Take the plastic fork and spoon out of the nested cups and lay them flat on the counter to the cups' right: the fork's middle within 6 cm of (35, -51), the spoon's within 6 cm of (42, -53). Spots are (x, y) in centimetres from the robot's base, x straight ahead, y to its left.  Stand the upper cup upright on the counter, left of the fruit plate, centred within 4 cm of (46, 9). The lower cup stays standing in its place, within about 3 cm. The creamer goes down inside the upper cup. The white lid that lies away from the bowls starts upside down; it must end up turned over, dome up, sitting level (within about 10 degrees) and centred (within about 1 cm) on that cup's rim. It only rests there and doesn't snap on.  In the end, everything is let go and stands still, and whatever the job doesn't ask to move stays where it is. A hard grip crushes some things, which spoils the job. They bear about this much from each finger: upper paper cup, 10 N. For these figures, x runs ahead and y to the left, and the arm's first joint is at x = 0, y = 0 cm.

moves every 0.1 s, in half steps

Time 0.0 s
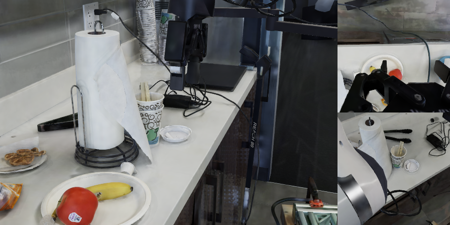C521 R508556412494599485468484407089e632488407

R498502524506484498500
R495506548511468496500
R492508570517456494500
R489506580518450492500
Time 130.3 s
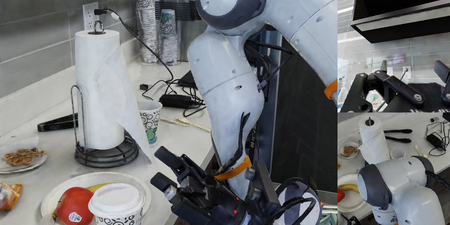C521 R494577398424435502503500600089e533525451

hold
hold
hold
hold
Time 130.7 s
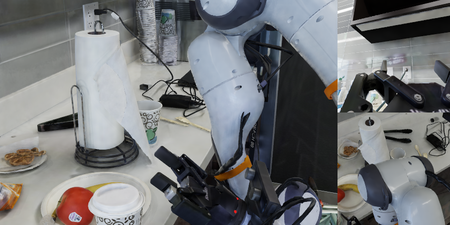C521 R494577398424435502503500600089e533525451

hold
hold
hold
hold
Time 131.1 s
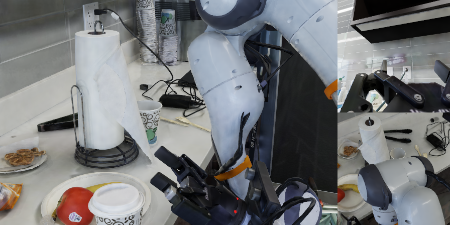C521 R494577398424435502503500600089e533525451

done
